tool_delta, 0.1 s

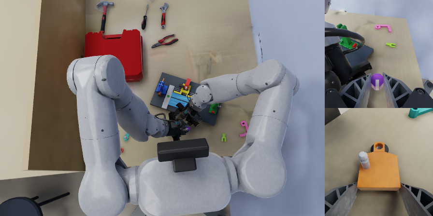R 82 1043 237, -49 77 -41, -63 1 78, 52. L 115 926 190, 74 66 13, 18 -1 -98, 16. Camera 1057, 0 95 30, 100 0 0

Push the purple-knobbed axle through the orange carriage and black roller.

R500500500500500500459 L470498496501499498484
